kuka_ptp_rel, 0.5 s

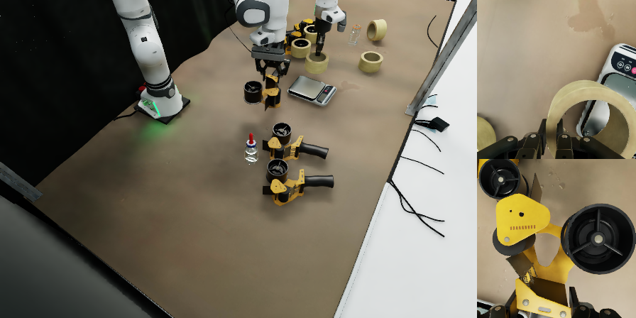R joints 54 -1 -22 -138 -5 136 109, 422 -288 163, 1 -7 -100, -97 -26 1, 59. L joints -34 36 -13 -90 11 125 -71, 498 38 129, 0 -1 -100, 35 -94 0, 15. Camera 851 -1134 867, -37 48 -80, 84 54 -6

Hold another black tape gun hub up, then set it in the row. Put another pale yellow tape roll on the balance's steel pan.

R: PTP_REL {A1 5.84, A2 -4.95, A3 3.36, A4 -8.11, A5 -3.03, A6 5.40, A7 -26.84}
R: GRIP(19.0)
L: PTP_REL {A1 -6.48, A2 13.90, A3 0.55, A4 20.09, A5 1.28, A6 -6.27, A7 -3.47}
L: GRIP(0.5)
